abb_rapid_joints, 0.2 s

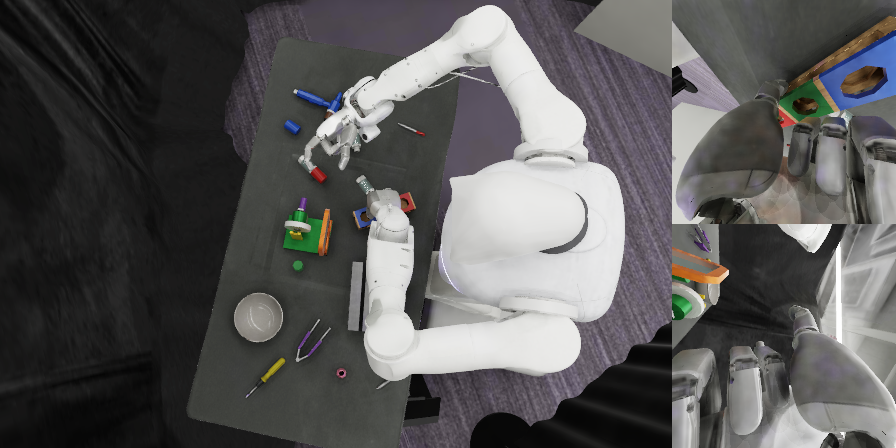R joints 79 -62 -8 89 -25 10 27, 468 -142 241, -9 99 -7, -93 -6 35, 69, tips -60 -50 201, -59 -132 199, -28 -72 101, -7 -73 95, 13 -82 86. L joints 94 -15 -32 99 -103 10 -9, 291 -100 35, 0 1 -100, 48 -88 -1, 48, tips -52 63 198, -51 123 198, -26 75 101, -7 77 96, 12 80 85. Camera 393 244 1402, 3 -20 -98, -99 -14 0
T_ROB_R: MoveAbsJ [78.8,-62.0,-7.6,88.6,-24.8,9.8,27.0], vmax, fine, tool0;
T_ROB_R: g_MoveTo 69.3;
T_ROB_R: Set_thumb [-59.8,-50.0,200.9];
T_ROB_R: Set_index [-58.5,-132.4,199.4];
T_ROB_R: Set_middle [-28.0,-72.0,101.2];
T_ROB_R: Set_ring [-7.2,-72.9,95.0];
T_ROB_R: Set_little [13.4,-81.5,86.3];
T_ROB_L: MoveAbsJ [94.2,-14.8,-32.5,99.1,-103.0,9.7,-9.1], vmax, fine, tool0;
T_ROB_L: g_MoveTo 48.3;
T_ROB_L: Set_thumb [-51.8,62.7,197.6];
T_ROB_L: Set_index [-51.1,123.3,198.0];
T_ROB_L: Set_middle [-25.8,75.1,101.1];
T_ROB_L: Set_ring [-6.8,77.4,96.2];
T_ROB_L: Set_little [12.5,80.1,85.4];

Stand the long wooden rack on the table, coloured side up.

T_ROB_R: g_MoveTo 72.4;
T_ROB_R: Set_thumb [-59.8,-50.2,200.9];
T_ROB_R: Set_index [-58.5,-132.2,199.4];
T_ROB_L: MoveAbsJ [92.6,-14.2,-33.5,97.8,-104.6,8.2,-9.6], vmax, fine, tool0;
T_ROB_L: g_MoveTo 0.0;
T_ROB_L: Set_thumb [-52.0,62.4,197.6];
